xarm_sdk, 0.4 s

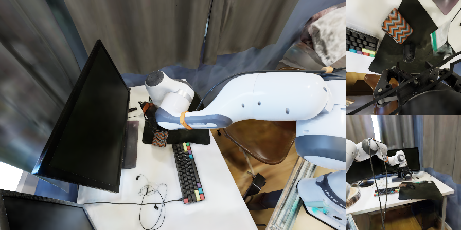R 723 200 117, 8 -26 -96, 98 -17 13, 83. Camera 378 518 746, 43 -43 -79, -71 -71 0
arm.set_servo_cartesian([723.5, 200.0, 116.7, 172.6, 13.9, 78.2])
arm.set_gripper_position(843)

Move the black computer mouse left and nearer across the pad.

finish()
